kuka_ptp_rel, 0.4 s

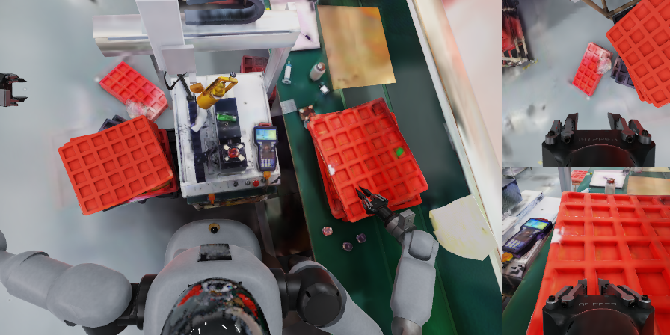R joints -132 42 83 93 40 -8 -51, 275 -573 129, 71 28 -65, 36 -93 -1, 18. L joints 18 -20 4 -67 22 -18 73, 591 606 248, 47 0 -88, -87 17 -46, 48. Camera 156 4 1161, 19 -14 -97, -2 -99 13

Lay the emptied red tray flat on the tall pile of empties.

R: PTP_REL {A1 -2.30, A2 0.88, A3 5.16, A4 3.77, A5 0.94, A6 -3.71, A7 -1.11}
R: GRIP(0.0)
L: GRIP(48.3)
